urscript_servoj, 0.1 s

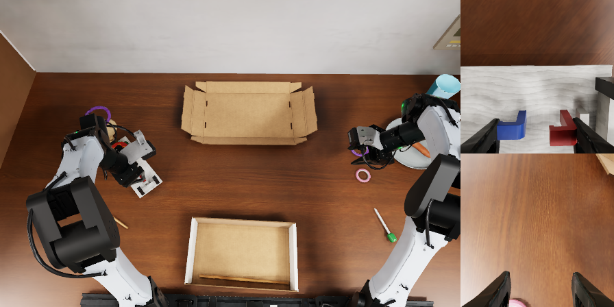R joints -18 131 109 -80 -33 -113, 404 -286 85, -1 57 -82, 100 3 0, 45. L joints 22 112 78 -53 13 68, 355 346 53, 11 -22 -97, -74 -67 6, 51. Camera 42 55 868, 42 2 -91, 2 -100 -1
servoj([-0.3117, 2.2939, 1.8958, -1.4007, -0.5685, -1.9794]) # right
rq_move(135) # right
servoj([0.3895, 1.9597, 1.3588, -0.9298, 0.2319, 1.1949]) # left
rq_move(119) # left

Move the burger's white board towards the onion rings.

rq_move(134) # right
servoj([0.3035, 1.8299, 1.2292, -0.8145, 0.2135, 0.9110]) # left
rq_move(228) # left
